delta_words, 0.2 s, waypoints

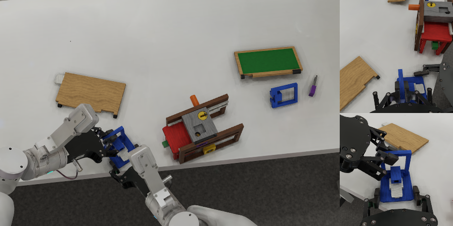R -97 1046 325, -52 42 74, 82 0 58, 61. L -133 996 361, 65 58 49, 59 2 -81, 8. Camera 1060, 0 92 39, 100 0 0

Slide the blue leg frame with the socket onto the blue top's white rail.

R close 36 L right 0 close 8
